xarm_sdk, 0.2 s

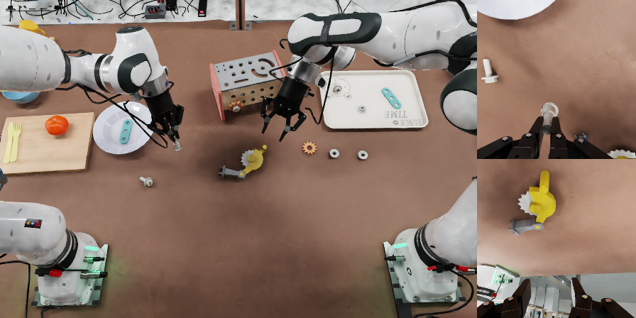R 318 -90 185, -65 41 -64, -43 -90 -13, 52. L 348 223 131, -33 -16 -93, 70 -70 -14, 12. Camera -188 -2 1049, 44 2 -90, -1 -100 -2
right.set_servo_cartesian([318.5, -90.3, 184.8, -168.1, 49.3, -16.3])
right.set_gripper_position(493)
left.set_servo_cartesian([348.2, 222.8, 131.3, -171.7, 20.1, 48.1])
left.set_gripper_position(118)

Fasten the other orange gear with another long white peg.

right.set_servo_cartesian([292.2, -84.3, 187.0, -166.2, 33.7, -12.5])
right.set_gripper_position(494)
left.set_servo_cartesian([346.7, 192.7, 145.2, -171.0, 33.4, 41.4])
left.set_gripper_position(2)
